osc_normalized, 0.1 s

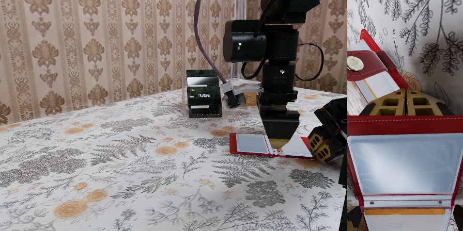R 242 34 29, -1 -1 -100, 58 -82 0, 93. L 156 26 13, 61 -18 -77, -74 22 -63, 0. Camera -8 536 228, 69 -65 -30, -69 -73 0

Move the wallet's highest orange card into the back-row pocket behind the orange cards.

[0.000, 0.000, 0.000, 0.000, 0.000, 0.000, -1.00, 0.000, 0.000, 0.000, 0.000, 0.000, 0.000, 1.00]
